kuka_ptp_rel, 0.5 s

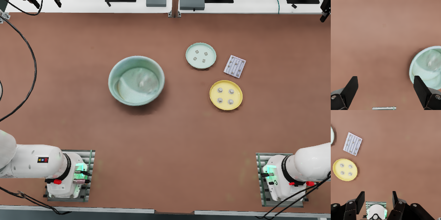R joints -1 6 -5 -84 -1 78 -6, 526 -582 441, -22 -1 -97, 1 -100 0, 58. L joints 2 8 0 -88 -3 97 0, 612 523 417, 3 -5 -100, 1 -100 5, 89. Camera -55 37 1038, 33 1 -94, 1 -100 -1

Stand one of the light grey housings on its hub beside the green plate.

R: PTP_REL {A1 4.13, A2 -11.08, A3 4.70, A4 -28.58, A5 1.34, A6 20.63, A7 7.41}
R: GRIP(33.9)
